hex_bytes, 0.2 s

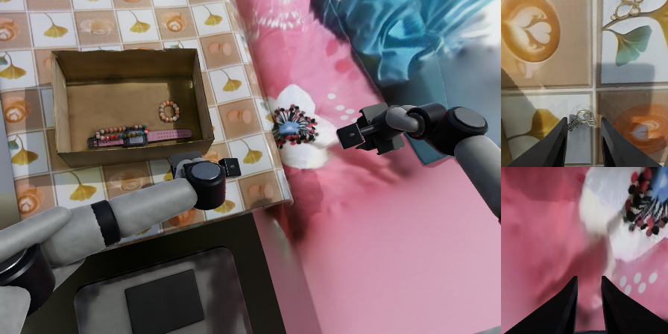R 434 623 262, -1 100 0, -34 0 94, 21. L 63 775 172, 1 100 0, 25 0 -97, 28. Camera 798, 26 93 27, 96 -27 0

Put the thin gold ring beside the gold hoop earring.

800800800800800800C518037FF832800800800B00
